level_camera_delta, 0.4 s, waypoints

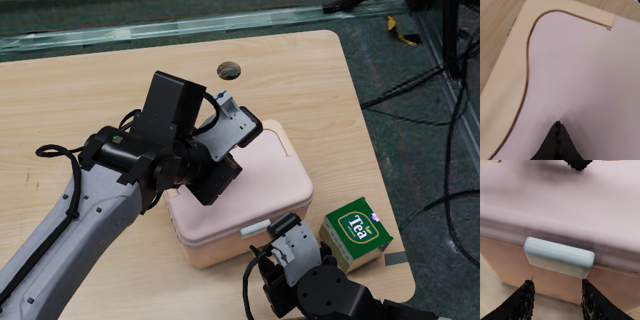R 38 676 242, -53 42 74, 81 -3 59, 36. L -18 635 350, 46 80 39, 65 0 -76, 0. Camera 802, 0 87 49, 100 0 0

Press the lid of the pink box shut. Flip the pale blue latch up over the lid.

R484486518504500506486 L503522494496502503500
